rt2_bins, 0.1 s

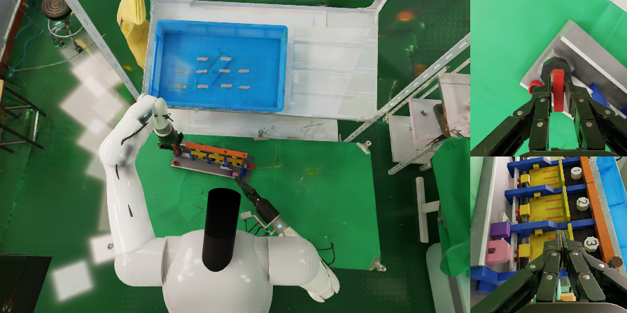R 319 -61 127, 75 66 -1, 10 -10 99, 0. L 473 225 113, 1 0 -100, 47 -88 1, 15. Camera 40 -42 1347, 30 -1 -95, -1 -100 1

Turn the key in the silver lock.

0 128 128 128 128 128 128 255 128 128 127 128 128 88 255
